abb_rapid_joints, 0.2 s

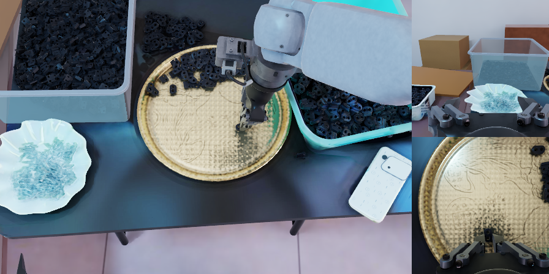R joints 35 55 -105 65 58 -27 -50, 566 -264 22, 3 16 -99, 94 -34 -3, 13. L joints 100 -76 -32 -129 -11 14 2, 416 194 144, 95 -18 -25, -18 -98 2, 90. Camera 165 -58 915, 40 -13 -90, -31 -95 0
T_ROB_R: MoveAbsJ [35.2,55.1,-104.5,65.1,58.0,-26.5,-49.7], vmax, fine, tool0;
T_ROB_R: g_MoveTo 12.8;
T_ROB_L: MoveAbsJ [100.4,-76.4,-32.1,-129.3,-11.4,14.0,1.9], vmax, fine, tool0;
T_ROB_L: g_MoveTo 89.8;

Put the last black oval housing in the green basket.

T_ROB_R: MoveAbsJ [40.7,52.8,-105.3,68.6,56.3,-27.3,-52.1], vmax, fine, tool0;
T_ROB_R: g_MoveTo 0.0;
